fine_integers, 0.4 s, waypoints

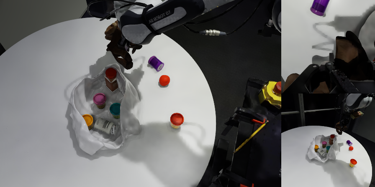R 674 -163 193, 7 -10 -99, 1 100 -10, 43. Camera 391 425 972, 18 -46 -87, -93 -37 0
67369,-16325,19306,69,30655,-1493,4304

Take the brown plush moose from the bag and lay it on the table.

69163,-23810,13786,411,31100,-2573,298
